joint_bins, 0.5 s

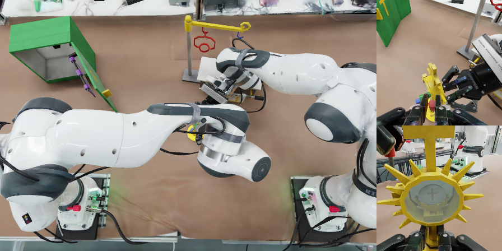R joints 48 37 -10 -106 72 98 -144, 282 11 112, -72 59 -37, 64 77 0, 17. L joints -60 24 -25 -100 45 95 -135, 235 -12 231, 58 38 -72, 56 -83 1, 11. Camera -38 26 1051, 32 2 -95, 0 -100 -2

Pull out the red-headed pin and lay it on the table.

128 128 128 128 128 128 128 0 129 129 127 129 129 127 127 0
